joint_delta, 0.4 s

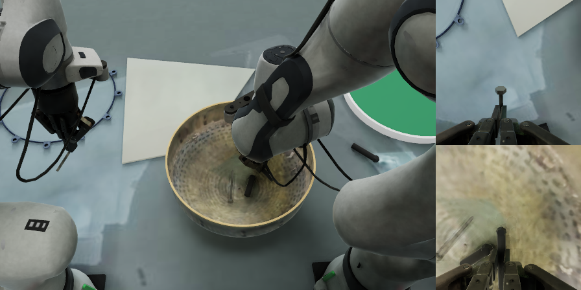R joints -9 -3 41 -166 11 162 -13, 292 -134 50, -2 2 -100, 57 -82 -2, 11. L joints -2 -35 -8 -164 -2 118 15, 276 279 195, -16 7 -98, -38 -93 0, 4. Camera -225 -5 887, 57 -3 -82, -5 -100 0

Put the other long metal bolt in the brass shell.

R508472503493508491501512 L500493500497499498499496
